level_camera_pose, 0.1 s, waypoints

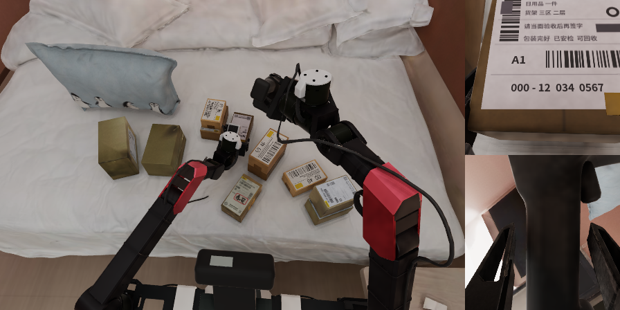R 82 489 499, -45 27 85, -41 79 -47, 44. L 2 876 613, 25 45 86, 96 -1 -28, 84. Camera 919, -2 85 52, 100 2 0
R520622375455527585459579453044 L501719403525545586596499472084

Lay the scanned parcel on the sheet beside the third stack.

R520622375455528585461579453000 L500722404525546585596500472043
